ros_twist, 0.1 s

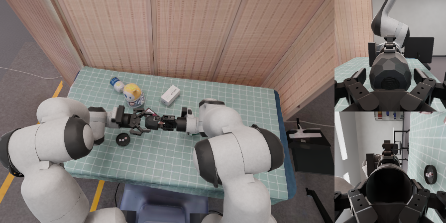R 472 57 176, 3 100 -1, 0 -1 -100, 72. L 473 85 180, -3 -100 0, -100 3 0, 85. Camera 63 7 1041, 48 -1 -88, 3 -100 2

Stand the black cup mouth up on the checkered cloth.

right_twist: {linear: {x: -0.059, y: -0.022, z: -0.020}, angular: {x: -0.09, y: 0.00, z: 0.06}}
right_gripper: {position: 0.032}
left_twist: {linear: {x: 0.006, y: 0.152, z: -0.006}, angular: {x: 0.26, y: -0.01, z: 0.00}}
left_gripper: {position: 0.085}
